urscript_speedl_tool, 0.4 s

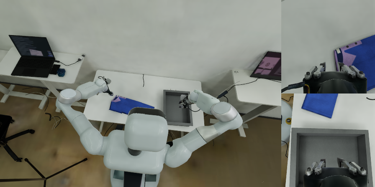R 378 1264 561, -18 96 19, 11 -17 98, 34. L -263 1384 728, 16 97 21, 79 0 -61, 35. Camera 1466, 2 88 47, 100 -2 0

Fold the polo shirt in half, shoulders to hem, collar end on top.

speedl(in_tool([0.000, 0.000, 0.000, 0.00, 0.00, 0.00]), a=5) # right
rq_move(158) # right
speedl(in_tool([-0.002, -0.002, -0.001, 0.00, 0.00, 0.00]), a=5) # left
rq_move(156) # left
